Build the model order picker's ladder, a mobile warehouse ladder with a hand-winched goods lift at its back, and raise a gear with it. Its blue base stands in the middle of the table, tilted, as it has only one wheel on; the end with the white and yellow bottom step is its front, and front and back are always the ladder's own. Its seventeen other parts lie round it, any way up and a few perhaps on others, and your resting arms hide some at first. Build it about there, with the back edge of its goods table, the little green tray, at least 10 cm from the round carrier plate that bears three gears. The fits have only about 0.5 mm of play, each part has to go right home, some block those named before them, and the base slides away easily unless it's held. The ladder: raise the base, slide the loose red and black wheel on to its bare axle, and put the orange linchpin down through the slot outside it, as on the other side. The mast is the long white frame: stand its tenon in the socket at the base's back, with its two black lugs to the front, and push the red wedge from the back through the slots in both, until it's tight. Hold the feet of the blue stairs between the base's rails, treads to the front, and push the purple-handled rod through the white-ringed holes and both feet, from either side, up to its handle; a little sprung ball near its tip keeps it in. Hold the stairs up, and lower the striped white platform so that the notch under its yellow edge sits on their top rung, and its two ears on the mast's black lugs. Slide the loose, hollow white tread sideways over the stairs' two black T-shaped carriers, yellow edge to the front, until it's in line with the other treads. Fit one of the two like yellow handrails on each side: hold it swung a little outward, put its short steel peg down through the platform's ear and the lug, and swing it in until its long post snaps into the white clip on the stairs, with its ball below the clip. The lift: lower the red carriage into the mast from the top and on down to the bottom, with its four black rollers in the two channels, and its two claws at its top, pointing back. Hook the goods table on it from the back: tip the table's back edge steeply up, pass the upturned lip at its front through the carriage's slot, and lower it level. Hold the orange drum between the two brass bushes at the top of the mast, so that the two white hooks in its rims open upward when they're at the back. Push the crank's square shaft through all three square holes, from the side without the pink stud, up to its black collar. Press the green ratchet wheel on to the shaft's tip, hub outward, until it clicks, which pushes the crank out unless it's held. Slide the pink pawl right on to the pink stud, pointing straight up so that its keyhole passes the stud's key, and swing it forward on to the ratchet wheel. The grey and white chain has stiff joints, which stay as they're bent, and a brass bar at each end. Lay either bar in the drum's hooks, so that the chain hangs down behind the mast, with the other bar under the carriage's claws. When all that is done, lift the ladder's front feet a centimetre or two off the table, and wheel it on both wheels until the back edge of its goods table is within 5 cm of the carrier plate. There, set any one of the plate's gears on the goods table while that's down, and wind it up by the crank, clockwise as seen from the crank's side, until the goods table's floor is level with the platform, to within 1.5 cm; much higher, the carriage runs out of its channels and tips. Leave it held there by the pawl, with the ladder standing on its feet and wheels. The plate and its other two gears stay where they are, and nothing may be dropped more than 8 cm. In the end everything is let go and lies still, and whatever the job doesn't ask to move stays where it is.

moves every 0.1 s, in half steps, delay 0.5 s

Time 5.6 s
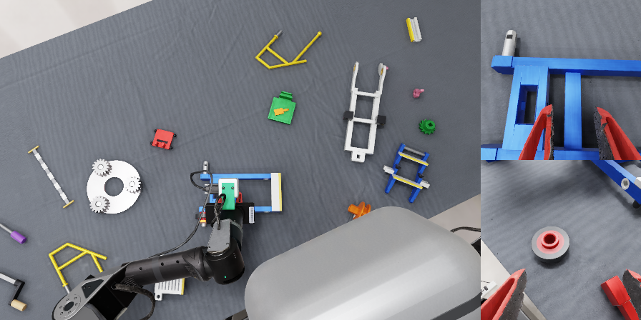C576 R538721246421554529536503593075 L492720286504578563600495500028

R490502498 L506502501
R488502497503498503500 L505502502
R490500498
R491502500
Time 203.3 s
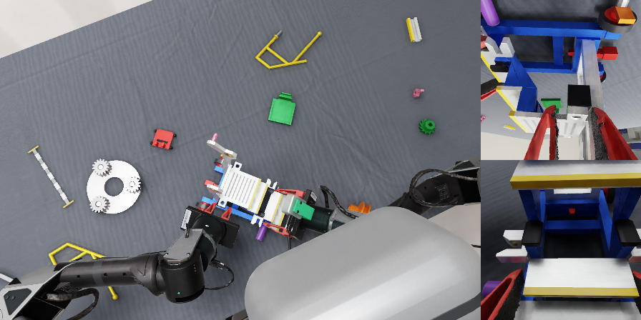C576 R517719278418549530536502593079 L487695275519584551406500535023

R512492497 L500496500
R512494497 L500496500
R510494498
R510494498
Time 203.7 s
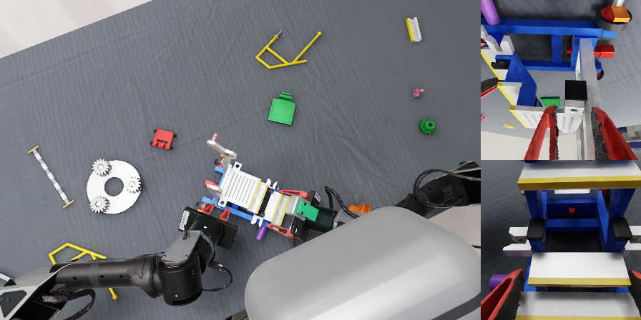C576 R519717277418549530536502593079 L487694275519584551406499535023

R510494498
R510494498
R507496499
R504496500503502499477
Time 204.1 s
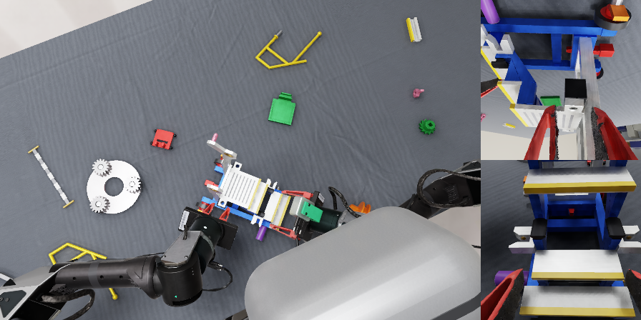C576 R520715277418549530536502593079 L487694275518584551406499535023

R504496500503502499477
R501494498500500500487
R501494498
R500494500
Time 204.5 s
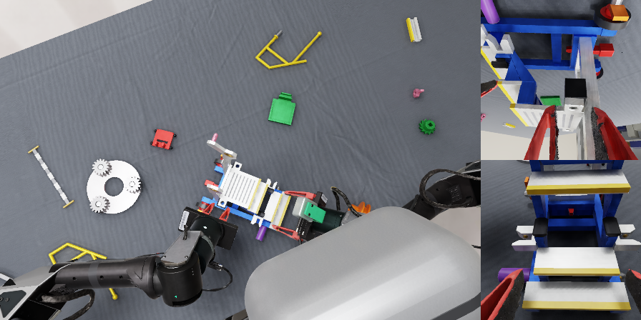C576 R522714276418549530536502593079 L487694275518584551406499535023

R500494500
R500494500
R499492502
R501492503
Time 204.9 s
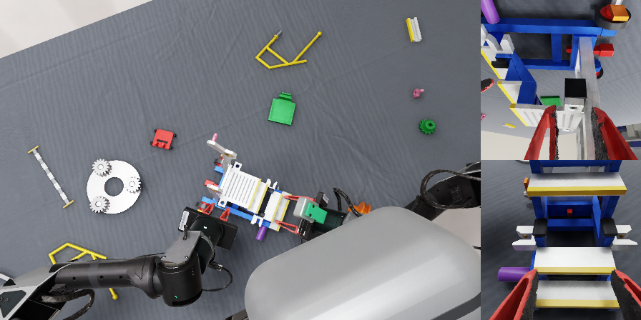C576 R522713276419549531536501593056 L487694275518584551406499535023

R501492503
R499492502
R499492502
R499494502
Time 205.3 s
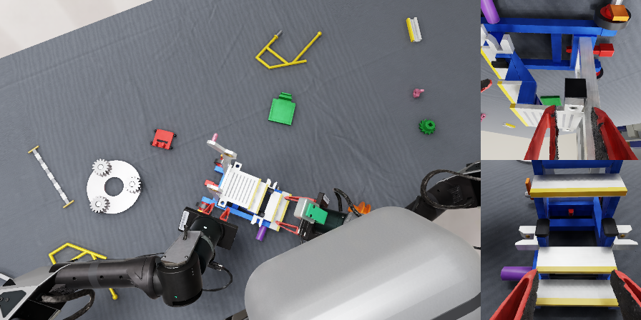C576 R522713276419550531536502593056 L487694275518584551406499535023

hold
hold
hold
R501498507503498499500
